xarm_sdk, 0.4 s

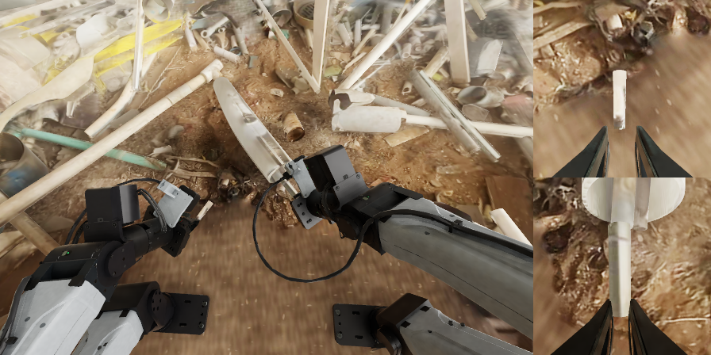R 247 -62 53, 38 30 -87, 61 -79 -1, 16. L 188 198 42, 50 -28 -82, -48 -88 0, 25. Camera 54 2 544, 45 4 -89, 5 -100 -1
right.set_servo_cartesian([247.2, -62.4, 53.1, -179.6, -29.3, 37.4])
right.set_gripper_position(138)
left.set_servo_cartesian([188.4, 198.3, 42.5, 179.9, -34.9, -28.6])
left.set_gripper_position(213)

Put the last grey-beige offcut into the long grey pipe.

right.set_servo_cartesian([250.5, -60.7, 56.3, -180.1, -29.8, 37.6])
right.set_gripper_position(11)
left.set_servo_cartesian([188.4, 198.1, 42.5, 179.8, -35.0, -28.6])
left.set_gripper_position(211)
